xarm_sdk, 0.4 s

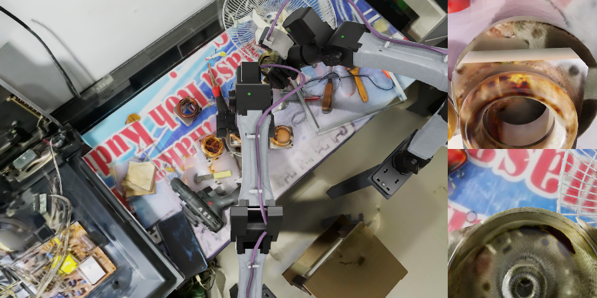R 435 -198 132, 51 20 -84, 37 -93 0, 78. L 362 -24 87, 3 -3 -100, -67 -75 0, 92. Camera 198 212 958, 18 -18 -97, -68 -73 1
right.set_servo_cartesian([434.8, -198.2, 131.7, 179.8, -32.9, 21.9])
right.set_gripper_position(716)
left.set_servo_cartesian([362.1, -23.5, 87.4, 180.0, -2.2, -41.8])
left.set_gripper_position(845)

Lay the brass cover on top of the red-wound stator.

right.set_servo_cartesian([434.8, -198.2, 131.7, 179.8, -32.9, 21.8])
right.set_gripper_position(672)
left.set_servo_cartesian([355.7, -6.2, 146.5, 179.5, -11.4, -44.3])
left.set_gripper_position(850)
